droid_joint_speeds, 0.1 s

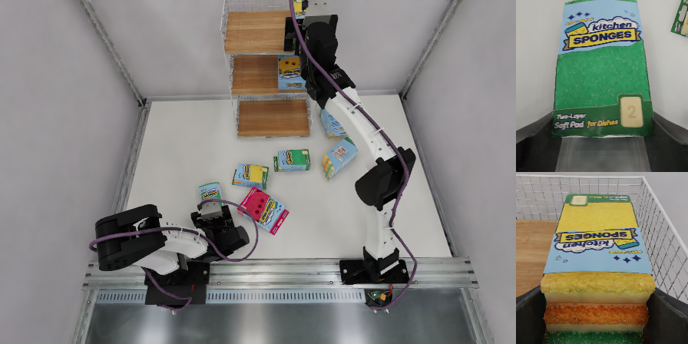R joints 28 117 127 -5 28 -5, 562 -101 447, 100 -1 7, -1 -100 1, 78. L joints -70 80 12 0 -71 -67, 197 203 27, 92 22 -32, 24 -97 -1, 67. Camera -158 15 939, 49 3 -87, 0 -100 -4

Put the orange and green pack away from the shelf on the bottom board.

[0.00, 0.00, -0.01, 0.00, 0.00, 0.00, 0.10, 0.00, 0.01, 0.00, 0.00, -0.01, 0.00, 0.69]
